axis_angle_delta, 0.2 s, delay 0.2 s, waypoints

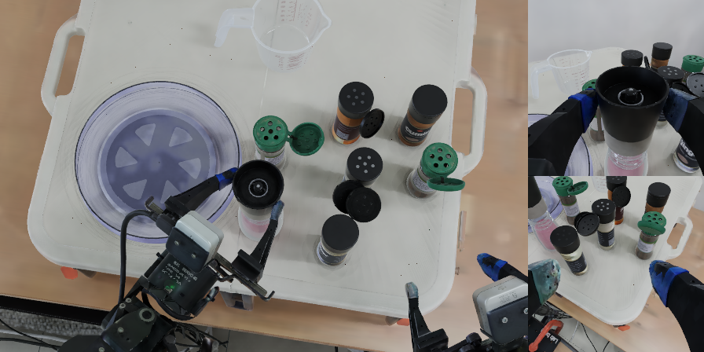R 210 -203 181, 78 46 -43, 50 -86 -1, 71. L 276 0 147, 88 -48 -1, -48 -88 0, 53. Camera 58 -42 911, 29 5 -96, 16 -99 0

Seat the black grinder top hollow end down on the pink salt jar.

right position: 0.0 0.0 0.0; rotation: 0.56 -0.59 0.58 0.8; gripper: 7.2
left position: 0.1 -0.1 -0.5; rotation: -0.97 0.18 0.15 0.8; gripper: 1.2
